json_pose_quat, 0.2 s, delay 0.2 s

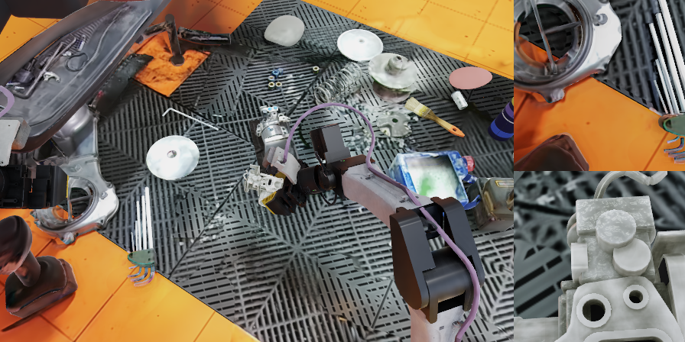R 420 -31 65, 9 77 -63, 97 -20 -11, 65. L 275 361 306, 44 -1 -90, 3 -100 2, 94. Camera -2 -22 854, 51 3 -86, 6 -100 0
{"right": {"position": [0.420, -0.031, 0.065], "rotation": [0.310, -0.715, -0.549, -0.301], "gripper": 0.065}, "left": {"position": [0.275, 0.361, 0.306], "rotation": [0.008, 0.974, 0.017, 0.227], "gripper": 0.094}}

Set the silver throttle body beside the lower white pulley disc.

{"right": {"position": [0.427, 0.002, 0.097], "rotation": [0.215, -0.800, -0.411, -0.380], "gripper": 0.025}}
